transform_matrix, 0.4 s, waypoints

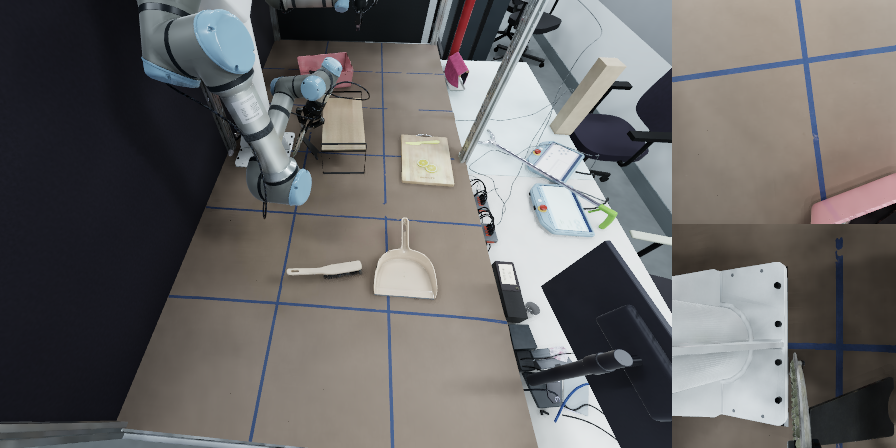R 219 -64 188, -43 -1 -90, 90 1 -43, 12. L 440 833 246, -1 5 -100, -14 -99 -5, 87. Camera 438 -1128 1014, -4 56 -83, 100 7 -1
right matrix: -0.009 0.904 -0.427 0.219 1.000 0.006 -0.009 -0.064 -0.006 -0.427 -0.904 0.188; gripper: 0.012
left matrix: 0.990 -0.139 -0.006 0.440 -0.138 -0.989 0.050 0.833 -0.013 -0.049 -0.999 0.246; gripper: 0.087

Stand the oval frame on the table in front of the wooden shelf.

right matrix: -0.035 0.904 -0.426 0.218 0.999 0.032 -0.014 0.040 0.001 -0.426 -0.905 0.167; gripper: 0.000
left gripper: 0.088
